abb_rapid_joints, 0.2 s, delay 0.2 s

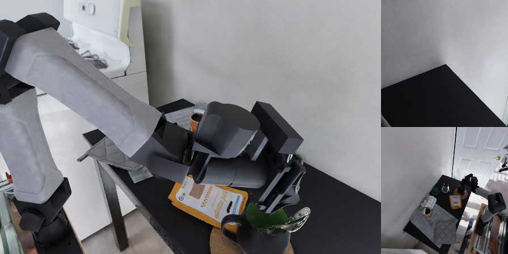R joints -47 93 53 21 -19 -3, 361 -305 182, 86 -43 -29, -46 -89 -6, 41. Camera 29 -422 510, 54 65 -54, 77 -64 2
MoveAbsJ [-46.7,92.8,53.4,21.4,-19.3,-2.8], vmax, fine, tool0;
g_MoveTo 41.4;

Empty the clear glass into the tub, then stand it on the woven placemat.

MoveAbsJ [-45.1,83.1,53.1,13.5,-17.5,-2.5], vmax, fine, tool0;
g_MoveTo 41.6;
